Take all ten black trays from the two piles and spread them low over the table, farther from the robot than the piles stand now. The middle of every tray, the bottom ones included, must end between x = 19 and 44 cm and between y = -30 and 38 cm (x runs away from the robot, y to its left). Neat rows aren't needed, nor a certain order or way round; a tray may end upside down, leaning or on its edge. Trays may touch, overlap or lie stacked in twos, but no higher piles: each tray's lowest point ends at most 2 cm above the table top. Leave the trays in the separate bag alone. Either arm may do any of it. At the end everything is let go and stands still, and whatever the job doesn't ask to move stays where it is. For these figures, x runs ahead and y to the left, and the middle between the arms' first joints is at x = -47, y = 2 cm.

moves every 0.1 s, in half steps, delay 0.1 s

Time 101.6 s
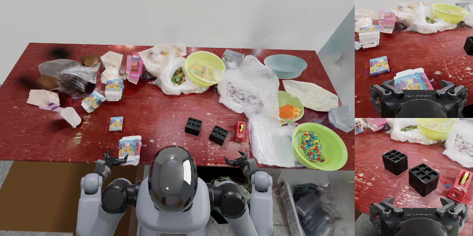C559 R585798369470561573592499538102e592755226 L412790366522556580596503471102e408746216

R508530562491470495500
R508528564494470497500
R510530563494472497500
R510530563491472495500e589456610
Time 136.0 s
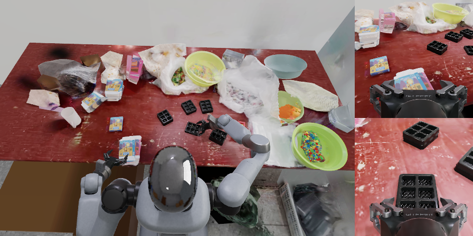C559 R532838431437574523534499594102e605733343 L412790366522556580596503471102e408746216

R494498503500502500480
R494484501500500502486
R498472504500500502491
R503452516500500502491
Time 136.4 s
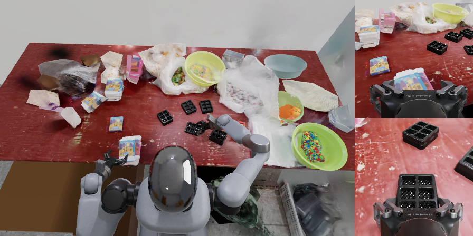C559 R532837431438575523535500594092e605732343 L412790366522556580596503471102e408746216

R506440524500500502491
R504458520e506494497
R499482510e502506496
R494498501
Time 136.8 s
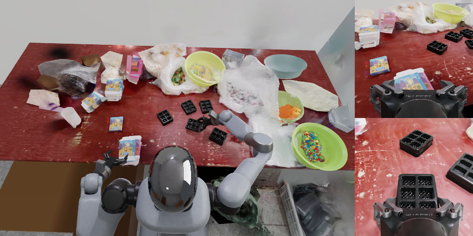C559 R533829434437574523535500594092e607729343 L412790366522556580596503471102e408746216

hold
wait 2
R505502512500510500490
R512506523500522500490
R515506529500530500490
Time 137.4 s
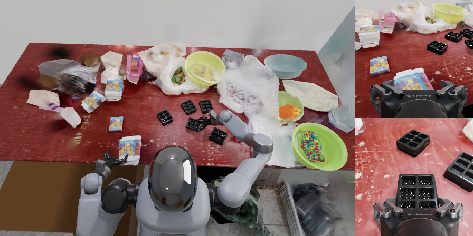C559 R534829436439574527540500592092e607731342 L412790366522556580596503471102e408746216

R517506533500534500490
R515504533500534502490
R517506531500532502490
R517510531500532502490
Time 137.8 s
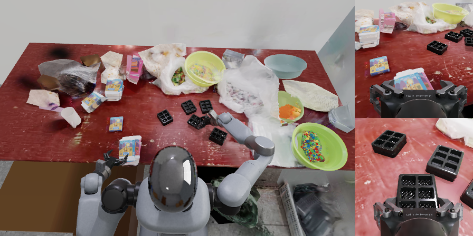C559 R538831444449575542563499578092e609734339 L412790366522556580596503471102e408746216

R517512531500532502490e497532486
R508508517500520502490e497524490
R501508512500514502490
R503512516500516500490
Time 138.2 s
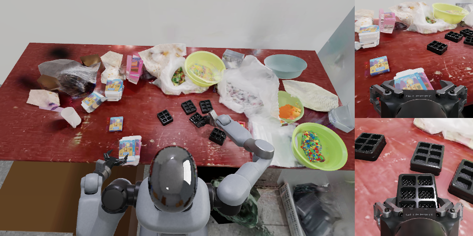C559 R542833449456574551575499566092e608738338 L412790366522556580596503471102e408746216

R503514516500516502490
R501510512500512502490
R503506508500508500490
R501506506
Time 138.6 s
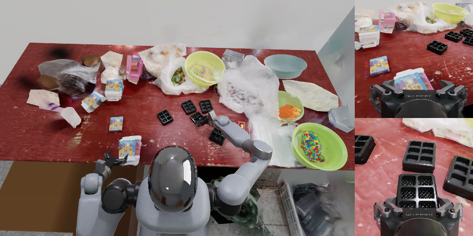C559 R543835452461574555581499559092e607740338 L412790366522556580596503471102e408746216

R500510504500504502490
R500512504
R500514502500504500490
R498508504
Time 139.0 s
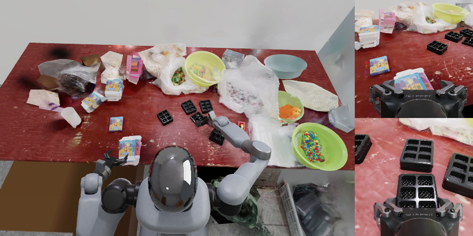C559 R543838452462574556582499557092e606741338 L412790366522556580596503471102e408746216

R498504502
hold
hold
hold
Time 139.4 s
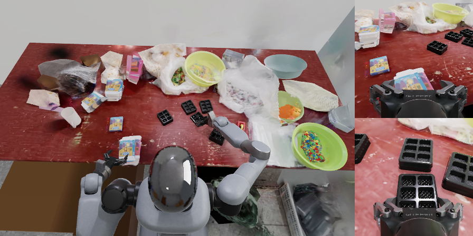C559 R543838453463574556583499556092e606742338 L412790366522556580596503471102e408746216

hold
R498500498500500500514
R498500498500500500511
R505488489498500500509
R514476479
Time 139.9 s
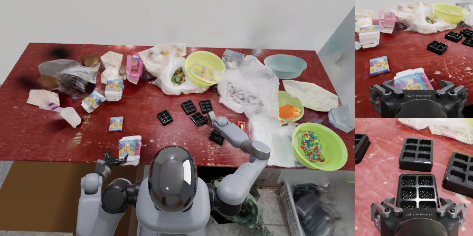C559 R543838452463574555583500556100e606741337 L412790366522556580596503471102e408746216

R527462471500498500500
R533456463500494500500
R538458458500490498500
R540464456498488496500
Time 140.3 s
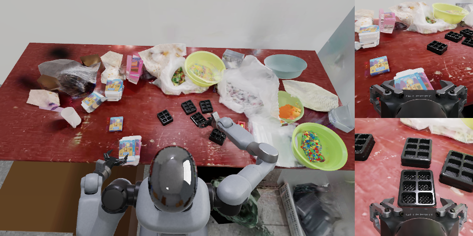C559 R550831444461575553580500559102e614736331 L412790366522556580596503471102e408746216

R542470456496488496500
R542472458498488496500
R546476455498486496500
R546478453496486496500
